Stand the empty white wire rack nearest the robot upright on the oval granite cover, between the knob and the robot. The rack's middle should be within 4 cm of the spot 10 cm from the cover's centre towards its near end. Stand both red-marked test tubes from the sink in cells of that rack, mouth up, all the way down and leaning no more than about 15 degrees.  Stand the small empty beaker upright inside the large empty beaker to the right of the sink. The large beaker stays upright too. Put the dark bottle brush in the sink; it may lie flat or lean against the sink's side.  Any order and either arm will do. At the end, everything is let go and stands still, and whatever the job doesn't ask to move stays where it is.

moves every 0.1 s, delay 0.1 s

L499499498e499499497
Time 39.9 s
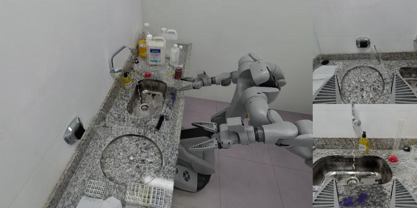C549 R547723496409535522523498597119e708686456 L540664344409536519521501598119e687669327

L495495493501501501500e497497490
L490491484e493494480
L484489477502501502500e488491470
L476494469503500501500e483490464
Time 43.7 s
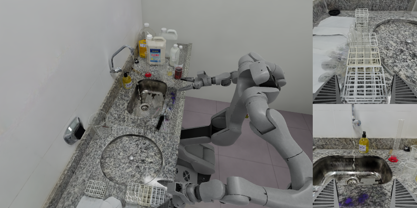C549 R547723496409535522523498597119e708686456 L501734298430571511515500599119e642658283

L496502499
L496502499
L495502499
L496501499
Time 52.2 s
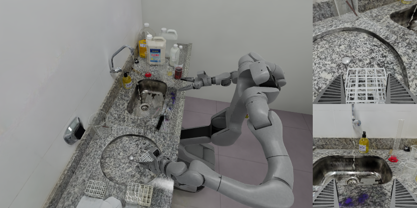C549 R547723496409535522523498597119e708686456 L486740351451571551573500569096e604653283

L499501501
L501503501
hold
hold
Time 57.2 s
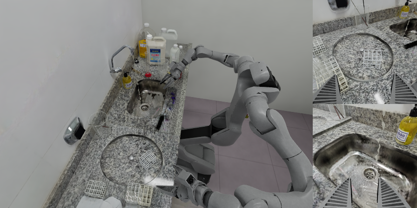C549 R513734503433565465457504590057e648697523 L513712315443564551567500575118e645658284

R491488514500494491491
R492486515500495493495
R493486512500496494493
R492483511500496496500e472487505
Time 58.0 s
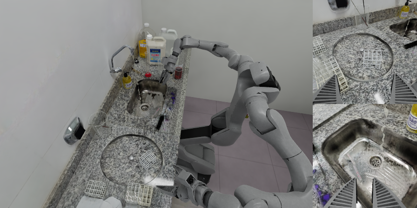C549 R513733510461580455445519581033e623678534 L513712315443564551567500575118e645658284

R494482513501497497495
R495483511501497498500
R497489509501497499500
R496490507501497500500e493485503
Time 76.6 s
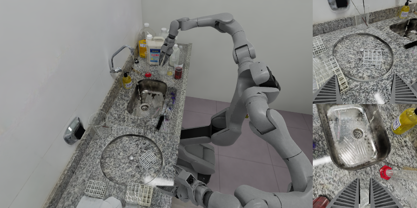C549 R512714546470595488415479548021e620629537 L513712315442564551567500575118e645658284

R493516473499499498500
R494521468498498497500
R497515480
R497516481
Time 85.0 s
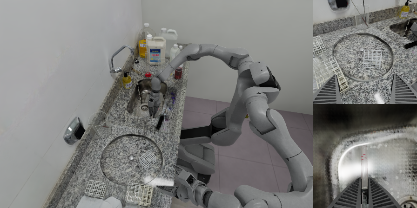C549 R493788463489596473407500537013e573665510 L513712315442564551567500575118e645658284

R496451501503496504500
R493443500506492507500
R489437499508490509500
R487436500509490510500e506465510
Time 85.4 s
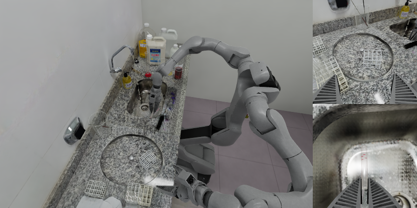C549 R494770462487596477405494529013e574652514 L513712315442564551567500575118e645658284

R487436499509489511500e508468509
R492438497508489510500
R492441492509488510500
R491445488510487511500
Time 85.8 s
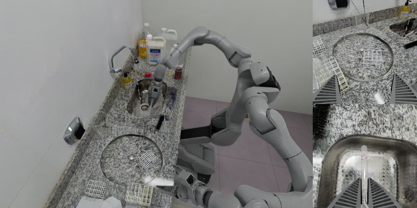C549 R490747460476596485403478512013e576639517 L513712315442564551567500575118e645658284

R492453482510486512500
R493460479510487512500e499479493
R494466476510487511500e496484490
R495471472510487511500
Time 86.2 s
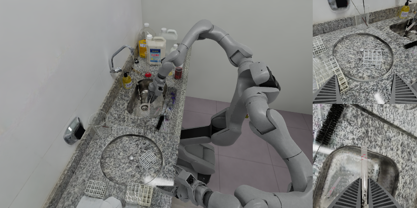C549 R488732454465593492407464492013e577629515 L513712315442564551567500575118e645658284

R496476469510486511500
R495478467510486512500
R496481466510487512500
R496484464510487511500
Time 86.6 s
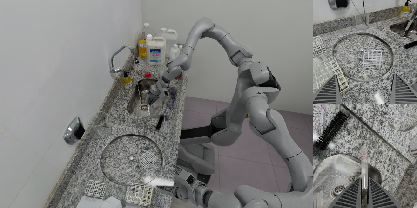C549 R487722441451587496418453467013e573622508 L513712315442564551567500575118e645658284

R497489477506491507500
R498491476506491507500e492498484
R496490470508489510500
R501496476506492506500
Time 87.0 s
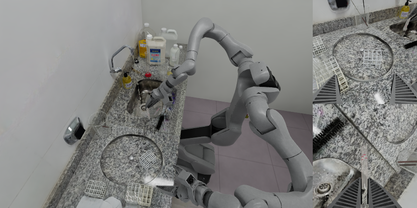C549 R485718430441581497430448451013e569619500 L513712315442564551567500575118e645658284

R500496475506492506500
R497493468508490509500
R498494475506492508500
R499494476506491508500
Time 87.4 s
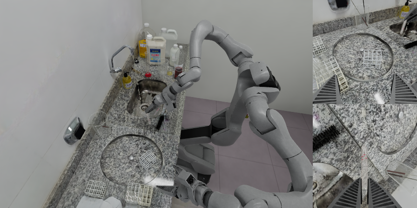C549 R486717418434575497442447438013e565618491 L513712315442564551567500575118e645658284

R497493470508489509500
R498494476506492507500
R497493475506492508500
R496491470508489510500
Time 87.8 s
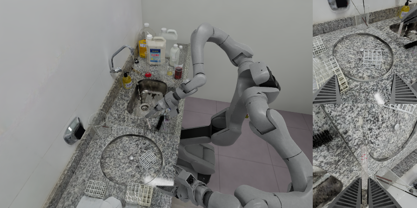C549 R486716408428569494456448427013e563617481 L513712315442564551567500575118e645658284

R498493475506491507500
R497492475506492507500
R496491469508490510500
R498493475506492508500
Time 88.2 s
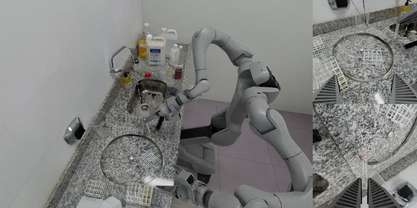C549 R485714398422562490472452417013e563615471 L513712315442564551567500575118e645658284

R498493474506491508500
R495490469508489510500
R497492475506492507500
R498493477505492506500
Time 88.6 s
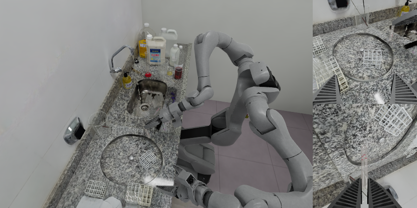C549 R485712387417554485488457410013e563614461 L513712315442564551567500575118e645658284

R498494474506491507500
R500495474506491507500e501504484
R500495478505492506500e500506489
R499499484504495505500
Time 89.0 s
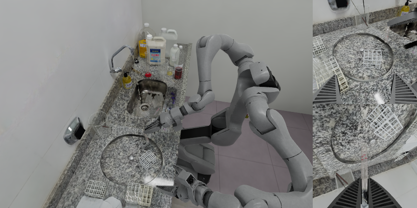C549 R484710377415548479503464407013e565614454 L513712315442564551567500575118e645658284

R499498482504494505500
R500497480505494505500
R499496479505493506500e500507492
R499498478506492506500e498511495
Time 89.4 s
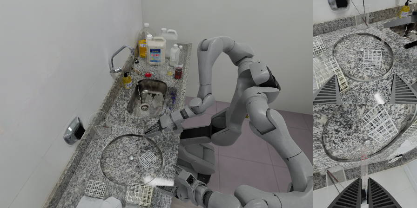C549 R484709370413543474513470405013e565616449 L513712315442564551567500575118e645658284

R499503481506493505500
R500503476506492506500
R500504474507492507500e491526504
R500507474507492507500
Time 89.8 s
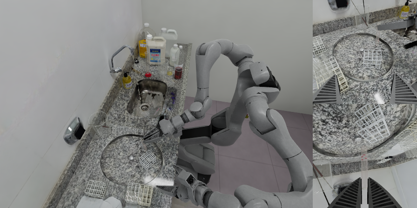C549 R484708361413538468525479406013e564620448 L513712315442564551567500575118e645658284

R499509478506492506500
R500508482505494504500
R499506486504495503500
R499504487504496503500
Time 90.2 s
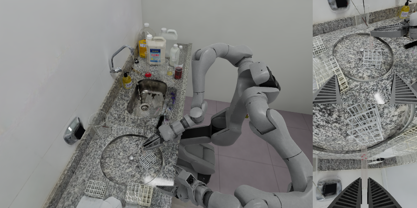C549 R484710351414532461538490408013e561630449 L513712315442564551567500575118e645658284

R499504489503496503500e496516504
R500503491502497502500e496516506
R499503494502498502500
R499502494
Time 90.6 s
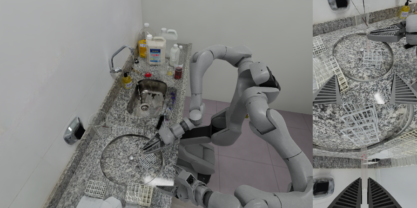C549 R484711346415530457544496410013e560635451 L513712315442564551567500575118e645658284

R500501494502498501500
R500501494502498502500e496516510
R499500494502498502500e495520512
R497505500
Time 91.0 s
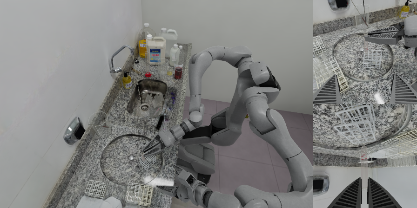C549 R484711343416529455547499412013e559639451 L513712315442564551567500575118e645658284

R498501500
Re499504503
Re499504503
hold
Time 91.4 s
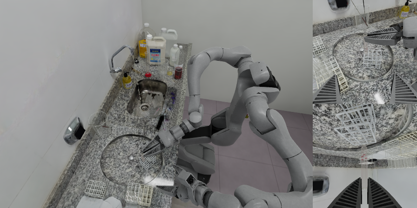C549 R484712343416530455547500412013e559642453 L513712315442564551567500575118e645658284

hold
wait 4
R500505500
R500510501
R501516501e499524508
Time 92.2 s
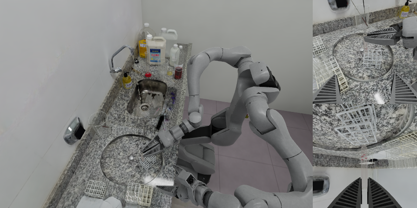C549 R483713343415530456547500412013e558644454 L513712315442564551567500575118e645658284

R501516500e499531510
R500525503
R501525502
R502520500e502526506
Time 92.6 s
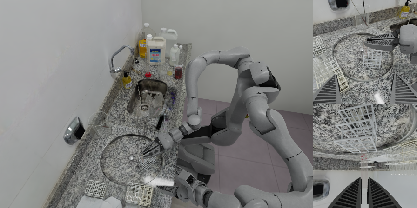C549 R483720343415529456546500411013e558653456 L513712315442564551567500575118e645658284

R502514498e503527508
R500517503
R501514502
R501510501
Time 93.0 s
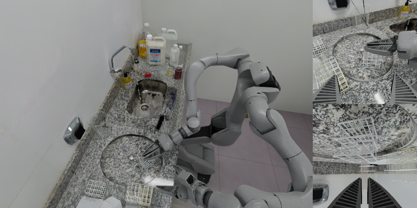C549 R483725343415529456546500411013e559661457 L513712315442564551567500575118e645658284

R502508500e503519507
R502507499e504521509
R500513504
R500510502
